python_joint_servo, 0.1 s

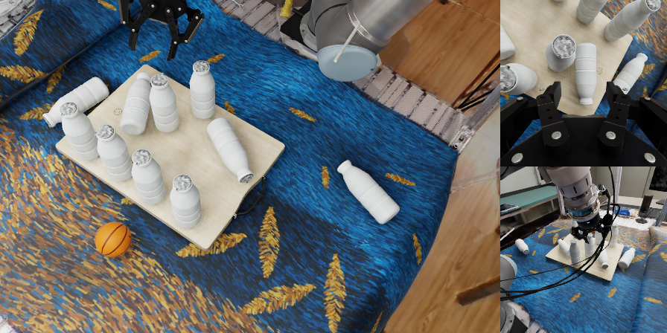R joints -52 -117 123 -113 -70 -84, 417 -162 174, 44 -1 -90, 54 -80 27, 61. Camera 783 312 765, -42 -27 -87, -62 79 6
arm.servo_j([-0.903, -2.036, 2.141, -1.975, -1.218, -1.473])
arm.gripper.move(0.061)

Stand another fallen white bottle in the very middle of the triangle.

arm.servo_j([-1.100, -2.021, 2.274, -2.035, -1.004, -1.717])
